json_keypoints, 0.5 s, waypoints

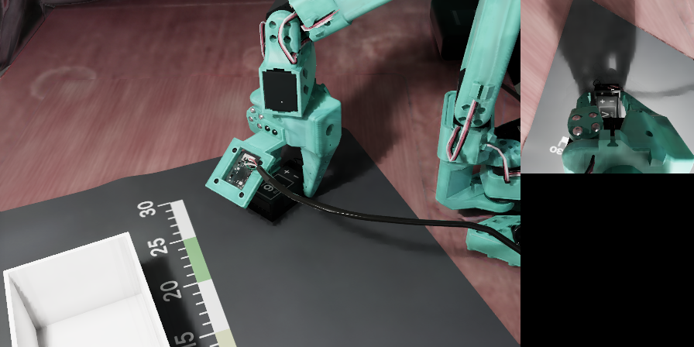R 163 -39 17, -3 -1 -100, -76 65 1, 35. Camera 133 395 370, 10 -78 -62, -99 -8 -7
{"arm": {"points": [166.2, -38.3, 137.5, 184.1, -56.9, 17.1, 142.3, -21.4, 17.9]}}

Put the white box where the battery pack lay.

{"arm": {"points": [176.8, 4.3, 187.4, 207.0, -10.6, 68.4, 152.9, 15.3, 66.6]}}
